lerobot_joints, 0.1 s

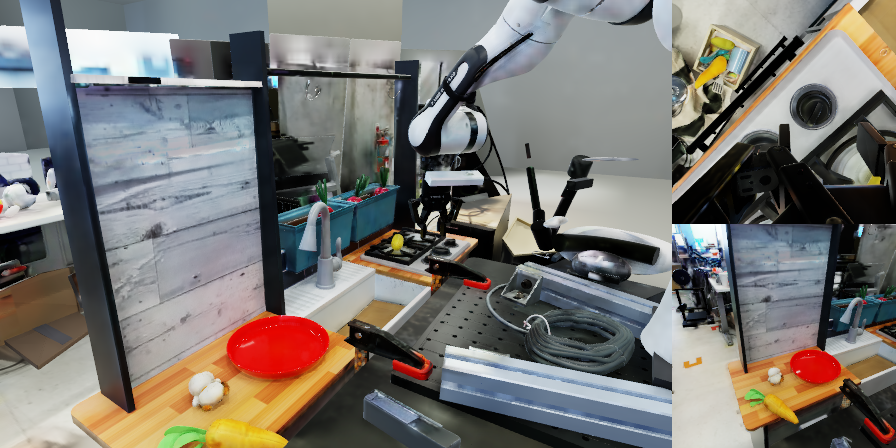R joints -55 60 14 -82 -18 139 10, 510 -480 95, -1 1 -100, 69 73 0, 51. Camera 107 522 440, 56 -78 -29, -81 -58 0
{"j1.pos": -54.7, "j2.pos": 59.7, "j3.pos": 13.6, "j4.pos": -82.2, "j5.pos": -18.4, "j6.pos": 139.5, "j7.pos": 10.1, "grip.pos": 59}

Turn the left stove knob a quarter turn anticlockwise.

{"j1.pos": -54.4, "j2.pos": 60.5, "j3.pos": 13.4, "j4.pos": -81.5, "j5.pos": -18.4, "j6.pos": 139.8, "j7.pos": 10.3, "grip.pos": 58}
